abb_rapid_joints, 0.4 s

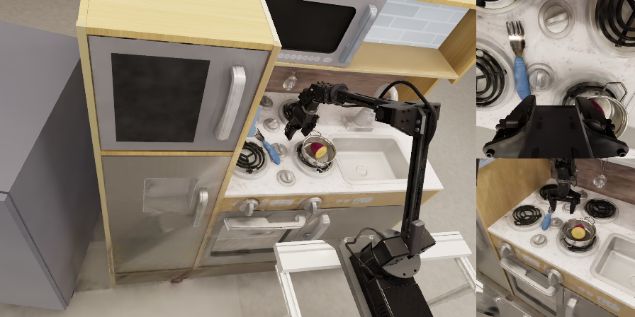R joints 9 36 -3 1 55 -7, 386 62 78, 1 0 -100, 27 -96 0, 46. Camera -188 505 767, 56 -29 -78, -19 -96 22
MoveAbsJ [9.1,35.9,-3.3,0.8,55.3,-7.2], vmax, fine, tool0;
g_MoveTo 46.0;

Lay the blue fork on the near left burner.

MoveAbsJ [14.5,42.8,-11.6,0.5,57.6,-2.7], vmax, fine, tool0;
g_MoveTo 45.4;
